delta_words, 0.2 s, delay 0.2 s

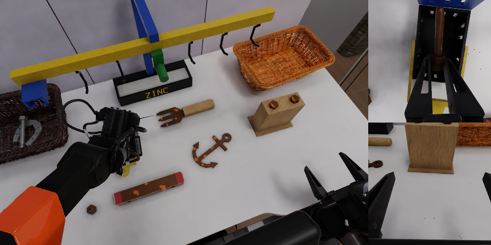R 345 545 166, -34 7 94, 94 -1 35, 97. L -167 596 236, -12 87 48, 98 3 18, 14. Camera 655, 0 89 46, 100 0 0

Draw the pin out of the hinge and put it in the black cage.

L left 2 down 16 away 2 tipaway 0 close 14
